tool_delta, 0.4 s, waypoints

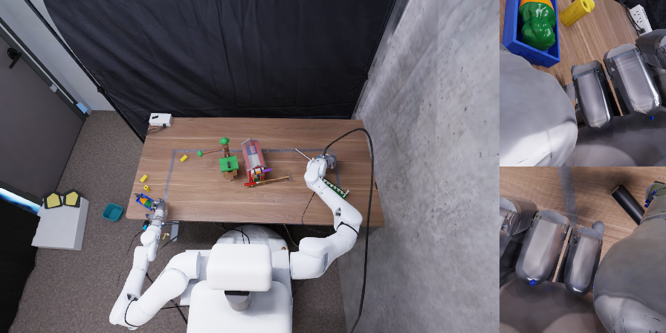R 418 1403 707, 22 96 -17, -74 5 -67, 52, tips -63 -132 236, -60 -196 236, -28 -145 135, -6 -146 132, 13 -153 122. L -581 1407 473, -84 25 48, 49 -1 87, 87, tips -83 119 218, -86 222 217, -37 152 123, -16 154 122, 3 162 113. Camera 1455, -2 89 46, 100 2 0

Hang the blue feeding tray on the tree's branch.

R500500500500500500499t500500500i500500500 L483509537500500501491t501504501i502495501r500500500
